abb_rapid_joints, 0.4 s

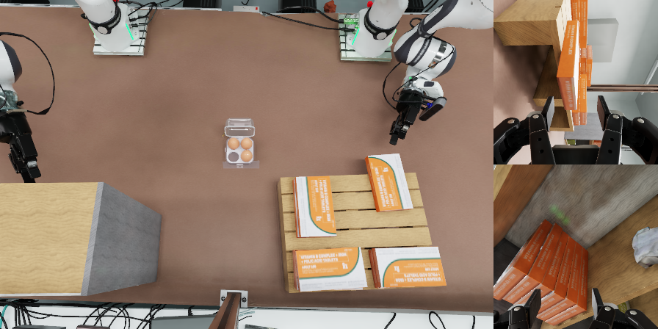R joints 4 5 -11 -129 127 138 -94, 687 -507 316, 87 43 -25, 12 -67 -73, 62. L joints 20 24 7 -161 -131 88 92, 473 531 131, 92 -39 -6, 5 -4 100, 56. Camera 876 35 1040, -32 0 -95, -2 100 0
T_ROB_R: MoveAbsJ [3.6,5.3,-10.6,-129.4,126.6,137.7,-94.2], vmax, fine, tool0;
T_ROB_R: g_MoveTo 61.6;
T_ROB_L: MoveAbsJ [20.3,23.6,6.6,-161.2,-130.9,88.3,91.7], vmax, fine, tool0;
T_ROB_L: g_MoveTo 56.2;

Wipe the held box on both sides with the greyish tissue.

T_ROB_R: MoveAbsJ [2.8,11.4,-14.1,-124.0,125.7,143.2,-121.9], vmax, fine, tool0;
T_ROB_R: g_MoveTo 84.3;
T_ROB_L: MoveAbsJ [21.3,31.9,5.2,-156.0,-133.7,82.8,92.3], vmax, fine, tool0;
T_ROB_L: g_MoveTo 56.4;
